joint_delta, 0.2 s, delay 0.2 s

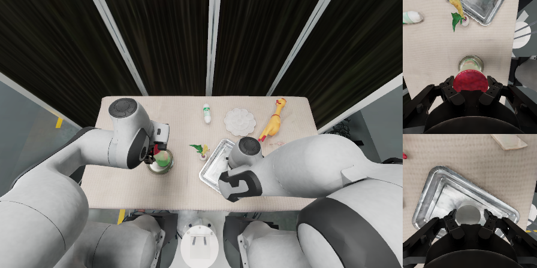R joints 5 3 14 -170 -4 173 69, 296 -136 24, -1 1 -100, -100 2 1, 72. L joints -3 -30 -4 -166 -3 136 40, 326 212 179, 0 0 -100, -100 0 0, 85. Camera 103 6 882, 40 2 -92, 5 -100 0

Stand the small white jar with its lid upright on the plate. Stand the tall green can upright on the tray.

R499502487505477496505501 L500503500500500502500500
